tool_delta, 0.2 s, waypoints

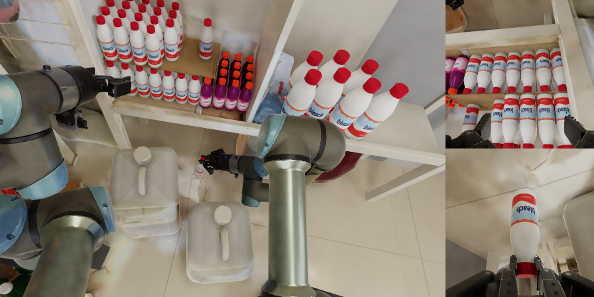R 52 1026 498, -73 60 34, -46 -5 -89, 22. L -209 488 451, 22 57 79, -97 3 24, 88. Camera 1201, 12 87 48, 99 -14 0

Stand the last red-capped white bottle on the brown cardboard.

R470512429496497499478
